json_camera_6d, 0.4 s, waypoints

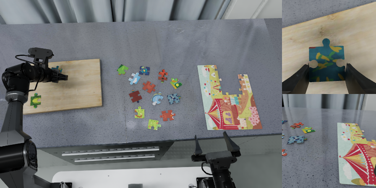R 259 161 796, -9 -84 53, 99 -11 -1, 104. L -359 -81 876, 5 -8 100, 99 15 -4, 44. Camera 859, 3 -41 -91
{"right": {"position": [0.259, 0.161, 0.796], "rotation": [-0.066, -0.528, -0.846, 0.994, -0.112, -0.008], "gripper": 0.104}, "left": {"position": [-0.359, -0.081, 0.876], "rotation": [0.150, -0.984, -0.092, 0.987, 0.154, -0.039], "gripper": 0.044}}

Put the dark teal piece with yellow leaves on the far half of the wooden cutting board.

{"right": {"position": [0.260, 0.161, 0.796], "rotation": [-0.067, -0.528, -0.847, 0.994, -0.112, -0.009], "gripper": 0.104}, "left": {"position": [-0.429, -0.089, 0.886], "rotation": [0.014, -0.994, -0.112, 0.998, 0.007, 0.058], "gripper": 0.039}}
